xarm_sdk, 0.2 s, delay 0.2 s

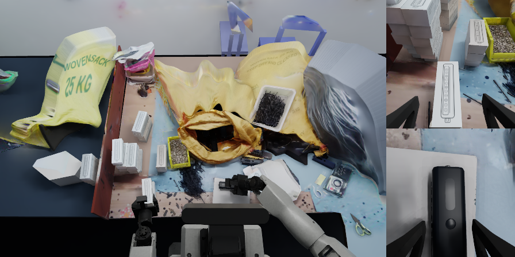R 428 -135 43, 19 48 -85, 98 -9 17, 52. L 337 298 170, 87 12 -47, 14 -99 0, 72. Camera 55 57 1388, 47 1 -88, 0 -100 -1
right.set_servo_cartesian([427.9, -134.8, 42.8, 168.7, -29.5, 90.2])
right.set_gripper_position(492)
left.set_servo_cartesian([337.2, 298.4, 169.5, 180.0, -61.8, 7.9])
left.set_gripper_position(678)

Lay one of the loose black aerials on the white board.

right.set_servo_cartesian([426.4, -132.5, 45.5, 168.7, -29.5, 90.7])
right.set_gripper_position(506)
left.set_servo_cartesian([337.2, 298.4, 169.5, 179.8, -61.8, 8.1])
left.set_gripper_position(690)
